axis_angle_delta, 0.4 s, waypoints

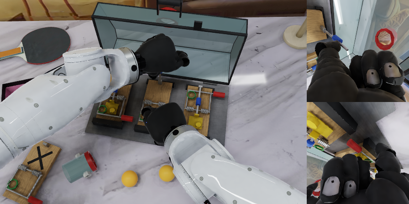R 447 6 35, 15 12 -98, -98 -7 -16, 46, tips -64 -103 192, -53 -161 205, -50 -116 104, -25 -109 113, -14 -107 107. L 597 -8 119, 44 -19 -88, 47 -79 41, 44, tips -29 109 212, -14 156 214, -23 116 122, -2 109 119, 11 106 111. Camera 158 -5 698, 47 4 -88, 2 -100 -4

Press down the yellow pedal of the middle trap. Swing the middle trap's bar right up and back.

right position: -0.2 -0.8 2.3; rotation: 0.65 -0.03 -0.76 5.3; gripper: 3.8; thumb: 0.0 0.0 0.0; index: 0.1 0.2 -0.1; middle: 0.0 0.0 0.0; ring: 0.0 0.0 0.0
left position: -3.1 2.0 2.7; rotation: -0.39 0.80 0.45 5.0; gripper: 4.4; thumb: 0.0 0.0 0.0; index: 0.0 0.0 0.0; little: 0.0 0.0 0.0
